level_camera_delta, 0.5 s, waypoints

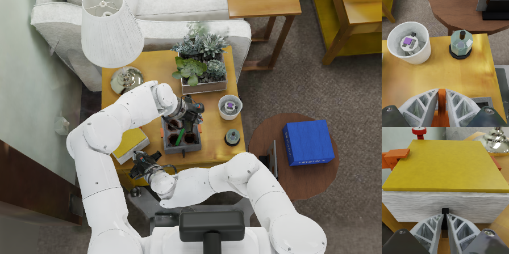R -234 1386 399, -52 58 63, 77 0 63, 9. L 20 1285 512, 52 85 8, 4 6 -100, 8. Camera 1423, -1 94 35, 100 1 0

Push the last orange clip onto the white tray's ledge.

R500500500500500500491 L430507534494478501492
